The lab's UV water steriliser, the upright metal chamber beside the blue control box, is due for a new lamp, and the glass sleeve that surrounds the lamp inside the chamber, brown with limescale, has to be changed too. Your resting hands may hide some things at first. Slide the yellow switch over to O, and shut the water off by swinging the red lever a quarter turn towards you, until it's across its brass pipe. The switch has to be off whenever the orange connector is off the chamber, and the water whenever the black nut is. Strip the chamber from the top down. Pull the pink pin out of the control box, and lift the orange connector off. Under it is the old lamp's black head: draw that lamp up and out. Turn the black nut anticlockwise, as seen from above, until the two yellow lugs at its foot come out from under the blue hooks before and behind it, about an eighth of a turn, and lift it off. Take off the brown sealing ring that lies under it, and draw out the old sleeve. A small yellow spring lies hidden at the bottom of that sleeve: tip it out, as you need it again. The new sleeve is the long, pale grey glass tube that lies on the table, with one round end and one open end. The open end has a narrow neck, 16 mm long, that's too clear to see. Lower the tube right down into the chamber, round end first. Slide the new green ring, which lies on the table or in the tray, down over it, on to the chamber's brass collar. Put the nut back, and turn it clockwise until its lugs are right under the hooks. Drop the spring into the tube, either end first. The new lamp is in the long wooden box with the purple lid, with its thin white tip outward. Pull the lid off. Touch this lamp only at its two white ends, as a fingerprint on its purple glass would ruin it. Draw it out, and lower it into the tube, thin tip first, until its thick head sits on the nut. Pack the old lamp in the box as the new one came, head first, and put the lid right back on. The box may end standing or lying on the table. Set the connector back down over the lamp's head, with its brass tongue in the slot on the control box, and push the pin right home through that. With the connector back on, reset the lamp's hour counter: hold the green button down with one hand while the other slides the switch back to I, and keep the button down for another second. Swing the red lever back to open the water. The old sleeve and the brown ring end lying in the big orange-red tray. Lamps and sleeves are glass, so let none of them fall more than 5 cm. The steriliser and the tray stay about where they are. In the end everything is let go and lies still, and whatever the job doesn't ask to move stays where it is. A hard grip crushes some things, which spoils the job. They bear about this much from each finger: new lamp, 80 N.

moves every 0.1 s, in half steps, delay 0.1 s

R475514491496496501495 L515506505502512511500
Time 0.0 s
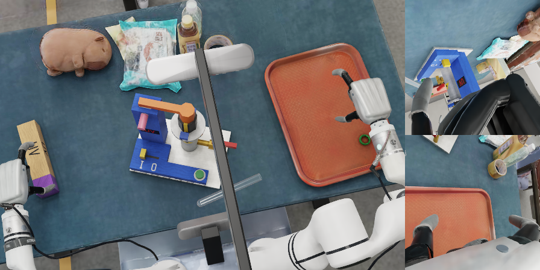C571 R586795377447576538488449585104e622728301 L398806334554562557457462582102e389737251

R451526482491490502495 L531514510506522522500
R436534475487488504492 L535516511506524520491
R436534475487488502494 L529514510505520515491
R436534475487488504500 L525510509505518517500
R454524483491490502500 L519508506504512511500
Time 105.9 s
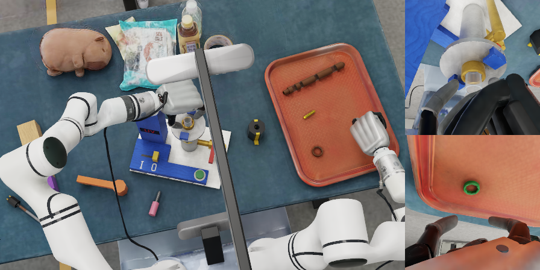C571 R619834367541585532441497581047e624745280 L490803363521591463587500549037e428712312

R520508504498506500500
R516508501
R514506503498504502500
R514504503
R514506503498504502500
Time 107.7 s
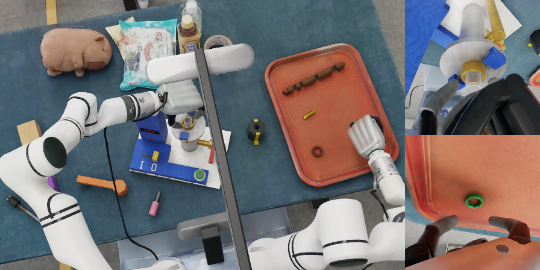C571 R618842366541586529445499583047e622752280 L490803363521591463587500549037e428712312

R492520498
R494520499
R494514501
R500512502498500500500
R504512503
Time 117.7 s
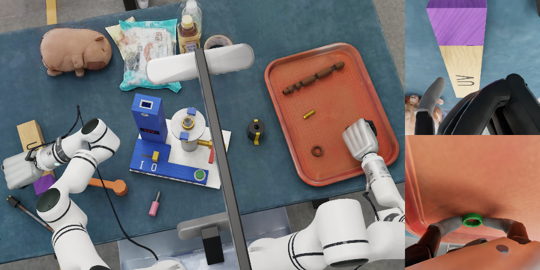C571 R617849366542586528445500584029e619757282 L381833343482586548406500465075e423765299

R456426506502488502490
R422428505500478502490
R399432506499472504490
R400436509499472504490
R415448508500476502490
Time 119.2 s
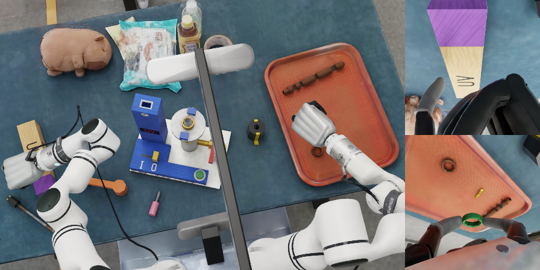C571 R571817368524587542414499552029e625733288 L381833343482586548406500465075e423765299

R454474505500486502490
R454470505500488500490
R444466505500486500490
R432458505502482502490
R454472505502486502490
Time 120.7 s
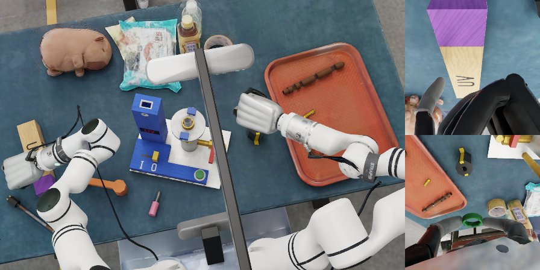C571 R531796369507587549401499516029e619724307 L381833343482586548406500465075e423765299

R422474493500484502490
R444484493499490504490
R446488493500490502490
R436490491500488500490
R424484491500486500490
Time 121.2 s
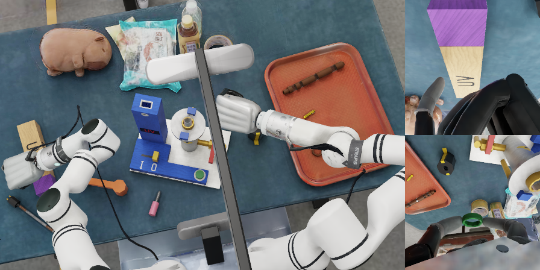C571 R516792367501587550400498505029e613722318 L381833343482586548406500465075e423765299

R450490496500490500490
R450494496500490500490
R442498493500490500490
R437496490500488500490
R451498492500492500490
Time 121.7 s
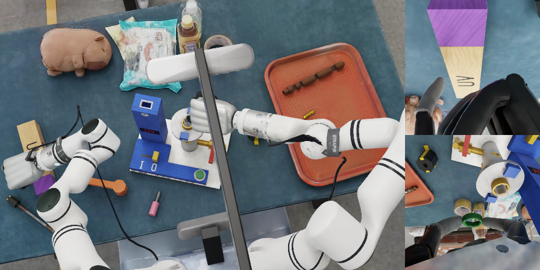C571 R501790365496587550400499494029e602719328 L381833343482586548406500465075e423765299

R468498496
R474504497500496500490
R478508500
R478508498500496500490
R482508497
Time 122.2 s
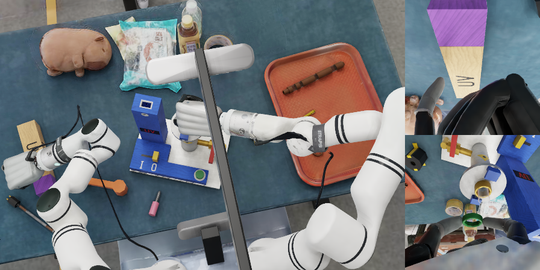C571 R494791364495587550401500490029e595718333 L381833343482586548406500465076e423765299

R484506499500496500490
R484506499
R484504499
R484504497500498502490
R490502500
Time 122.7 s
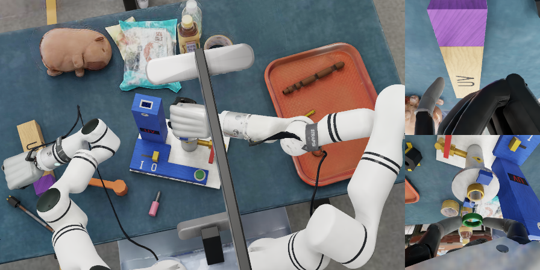C571 R490793363494587550401500487029e593720335 L381833343482586548406500465076e423765299

R494500501
hold
hold
R500504500
R500510500
R500512500
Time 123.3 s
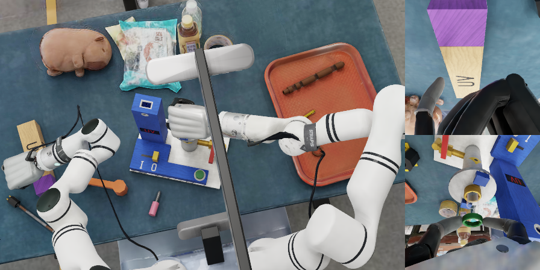C571 R489794363493587549401499487029e592722336 L381833343482586548406500465076e423765299

R500512502
R500512502
R500512502
R500512500
R500512502
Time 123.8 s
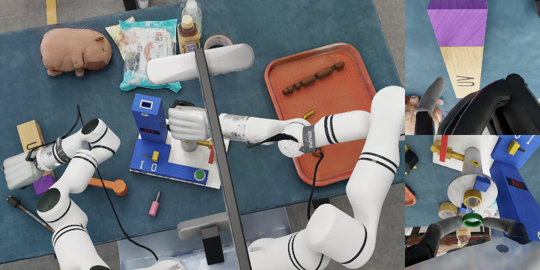C571 R489797363493587549401499487029e592724336 L381833343482586548406500465076e423765299

R500512502
R500512502
R500514500
R502512500
R502512500
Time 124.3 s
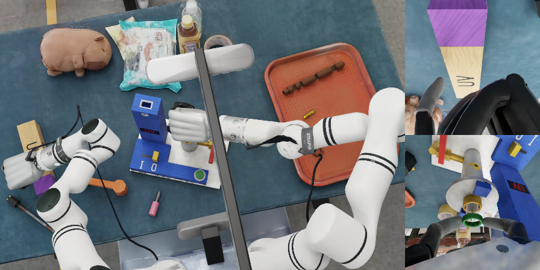C571 R489799363493587550401499487029e592727336 L381833343482586548406500465076e423765299

R500500500
R500500500500500500490
hold
hold
hold
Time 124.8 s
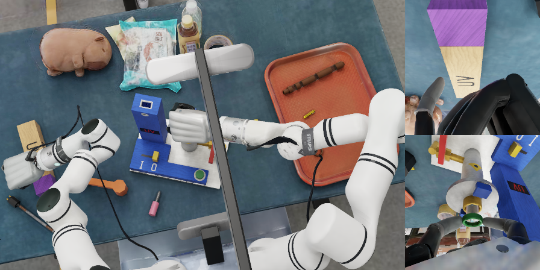C571 R489800363492586550401499486029e592728336 L381833343482586548406500465076e423765299

hold
R498502500
R500508500
R500510500
R502510502
R500512502
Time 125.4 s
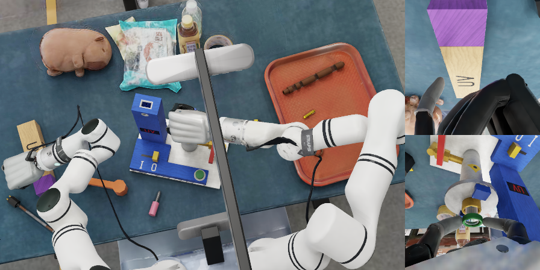C571 R489801363492586550401499486029e592730336 L381833343482586548406500465076e423765299

R502512502
R500500500
R500500500
R502500498
hold
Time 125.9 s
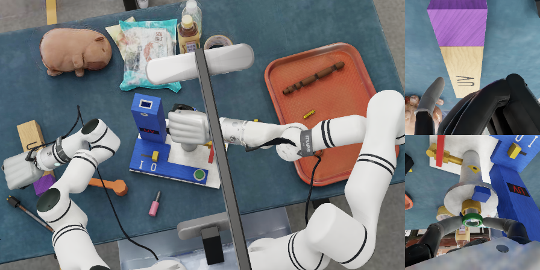C571 R489802363492586550401498487029e592730336 L381833343482586548406500465076e423765299

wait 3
R500498500502500500529
R500498500502500500529
R500498500500500500522
R500500500500500500507
R498476500500500502505
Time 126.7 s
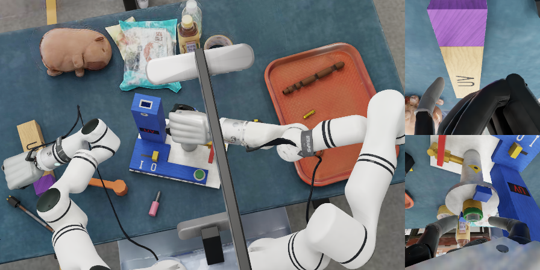C571 R489801363492586550401499487046e593729336 L381833343482586548406500465076e423765299

R498452500
R511446514493506503511
R526456525485512505511
R541482539478518508515
R549504542474522507512
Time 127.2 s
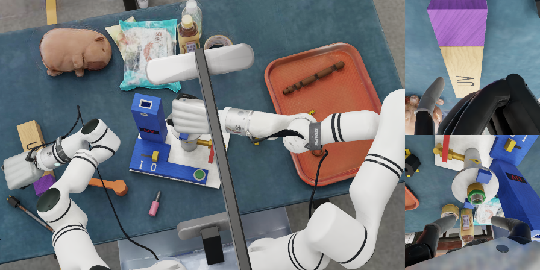C571 R492792366492590543400494493055e597725333 L381833343482586548406500465076e423765299

R557522534472522507510
R557524523472522509506
R562534514472522509505
R562538508471522511505
R538526503480514506500
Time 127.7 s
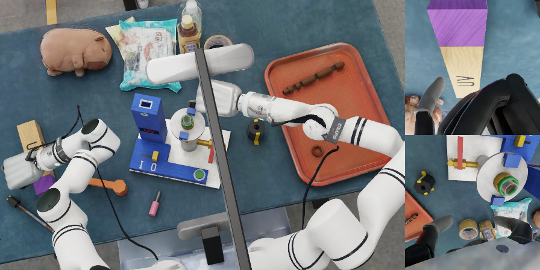C571 R506798372491597521402488514062e608739322 L381833343482586548406500465076e423765299

R536528501480514506500
R545536499476516507500
R541534500481514504500
R536532501482514507500
R543542500476518507500
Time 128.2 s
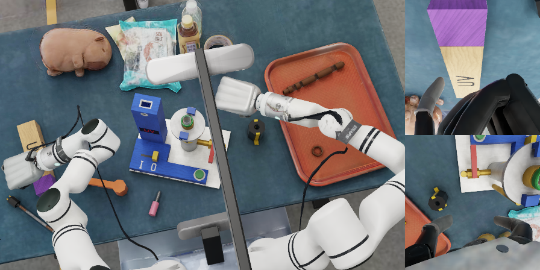C571 R516806372488599505405487528062e612748314 L381833343482586548406500465076e423765299

R536536501481514504500
R534534505480514506500
R540544506474518509500
R536536505481514504500
R531534506483514505500
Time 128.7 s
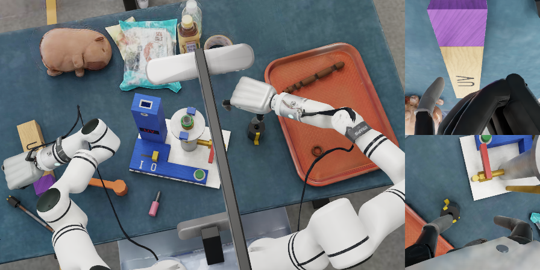C571 R526816373482598487411489543062e613755309 L381833343482586548406500465076e423765299

R537546509476518507500
R533538509481514504500
R525530507483512505500
R525532509482514507500
R528536512483514505500
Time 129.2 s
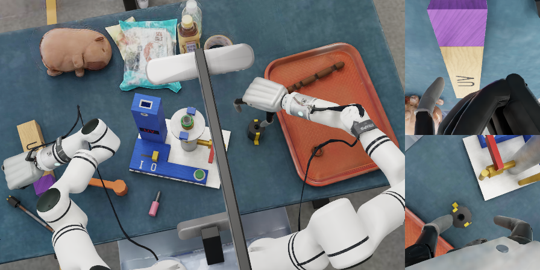C571 R534825375476593474417494555062e611758308 L381833343482586548406500465076e423765299

R515522505489508504500
R511516506491506504500
R511516506491506504500
R513516507491506502500
R507514504493504503500
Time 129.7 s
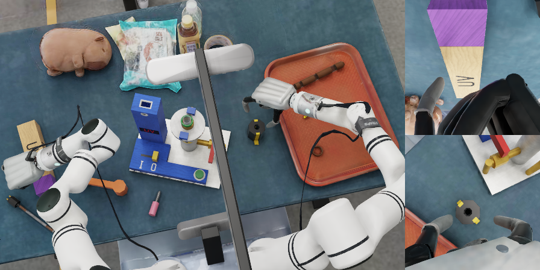C571 R539831377470589467422497562063e609761309 L381833343482586548406500465076e423765299

R507512504495504503500
R507512504496504501500
R507510504494504501500
R505510503493504503500
R502508500
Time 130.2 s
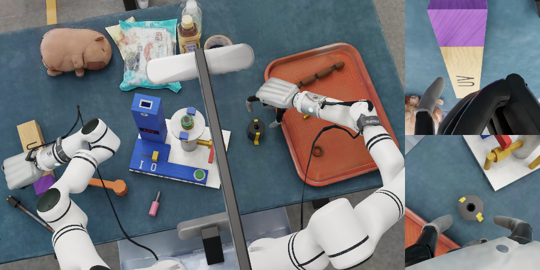C571 R542834378468587463424499565063e607762310 L381833343482586548406500465076e423765299

hold
hold
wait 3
R495512493
R491522486500496498500
R491524484
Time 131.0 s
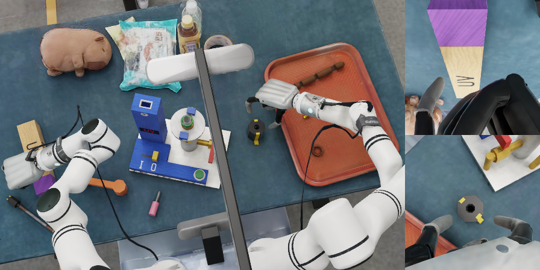C571 R541836377467587463424499565063e606764310 L381833343482586548406500465076e423765299

R496518489
R496516491
R500516492
R500518490
R500518492
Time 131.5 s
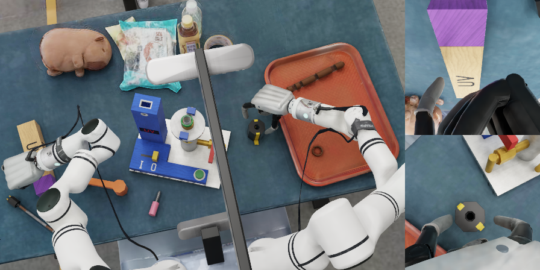C571 R539839375468587462423499564063e605766309 L381833343482586548406500465076e423765299

R500518492498498500500
R501514494
R498506498500500500480
R496502497500500500480
R500502498500500500460
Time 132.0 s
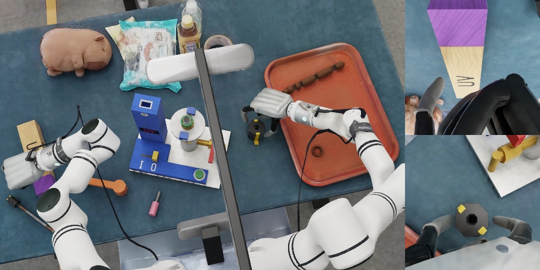C571 R538842374468587461423500563054e604767309 L381833343482586548406500465076e423765299

R502502498500500500460
R502502498500500500461
R502502498500500500461
R502502498500500500461
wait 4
R498474500
R496446499
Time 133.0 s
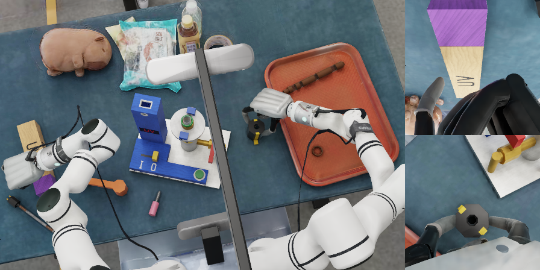C571 R538841373468586461423500563044e604766309 L381833343482586548406500465076e423765299

R474414499502492498490
R454402493502486498490
R437396490504480501490
R435398489502480500490
R434398491502480500490
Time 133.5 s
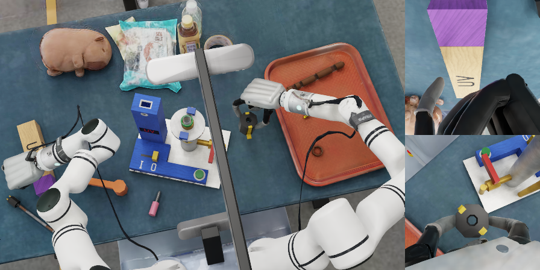C571 R528818371472586457417500555044e610751315 L381833343482586548406500465076e423765299

R433398491502480500490
R431398488502480500490
R431398486502480500490
R429400486502480500490
R427400488502480502490
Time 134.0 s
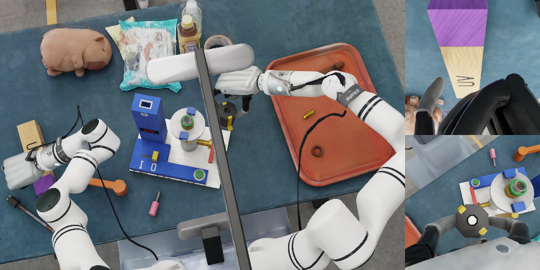C571 R511794369479586454409500541044e604735326 L381833343482586548406500465076e423765299

R415412485502476502490
R407424484502474500490
R430460484502480500490
R459494490500488500490
R479512494498494500490
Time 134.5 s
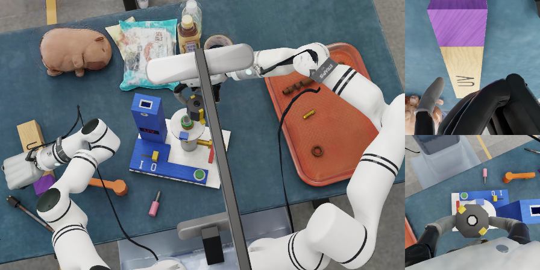C571 R495780366486587452404499526044e593727335 L381833343482586548406500465076e423765299

R481506494500494500490
R483504495
R483504495500496500490
R483504495500496502490
R483504495500496502490
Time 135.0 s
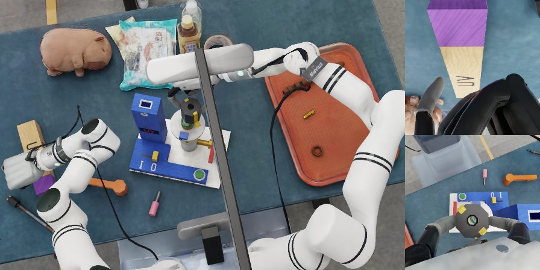C571 R492783365488587452403500523044e589729337 L381833343482586548406500465076e423765299

R489500496
R493498496
R496496497
R496496497
R496496497
R496496497
R496496497
R496498497
hold
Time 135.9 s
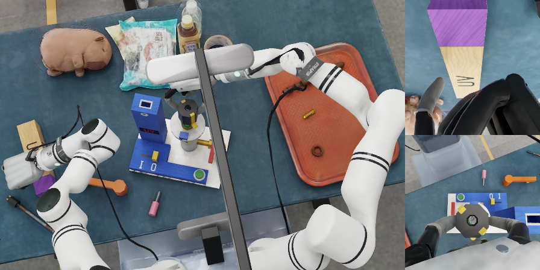C571 R490783365489587451402499522044e588730338 L381833343482586548406500465076e423765299

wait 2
R498504500
R498510502500498500490
R498512502
R498514502
R500516500
R502516500
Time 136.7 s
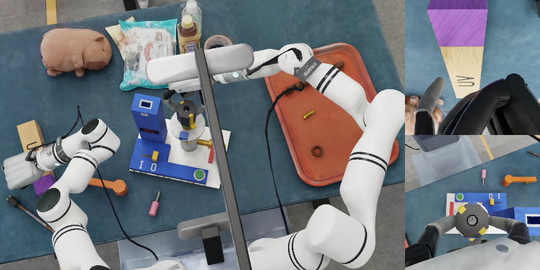C571 R489785365489586451402499520044e587732338 L381833343482586548406500465077e423765299

R502516502
R502518502
R504516503
R504516503
R504518503
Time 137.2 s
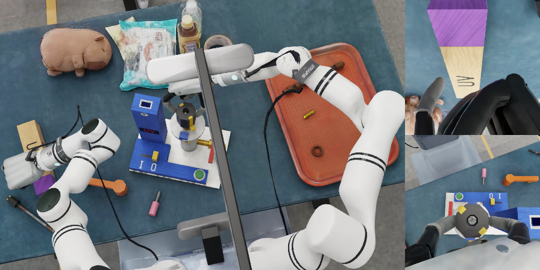C571 R489788365489587451402499520044e587734338 L381833343482586548406500465077e423765299

R504518501
R504518503
R502518502
R504516503
R504516503
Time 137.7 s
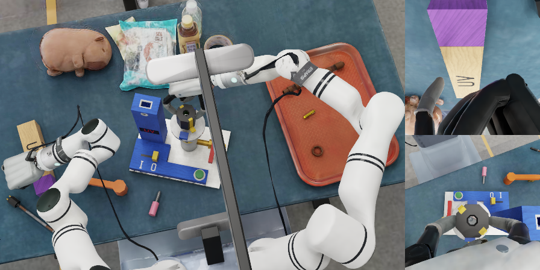C571 R489792365489587451402499520044e586736338 L381833343482586548406500465077e423765299

R504518503
R502516500
R504516501
R504518503
R504518501
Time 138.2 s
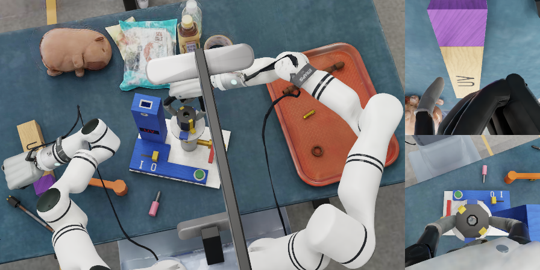C571 R489794365489586451402499520044e586738338 L381833343482586548406500465077e423765299

R500500500
R500500500500500500490
hold
hold
hold
